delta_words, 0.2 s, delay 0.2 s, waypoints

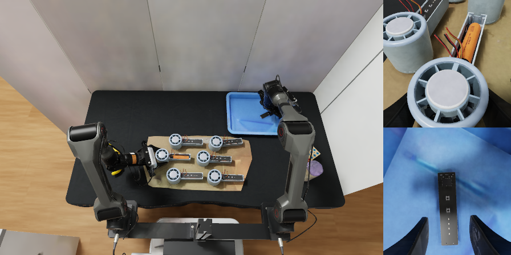R 379 967 597, 23 96 12, 47 0 -88, 38. L -130 984 362, 80 53 29, 31 4 -95, 59. Camera 1013, 0 89 46, 100 0 0

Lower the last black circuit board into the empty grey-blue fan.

R left 1 down 22 near 2 ccw 1 open 1 L right 0 tipnear 1 close 41
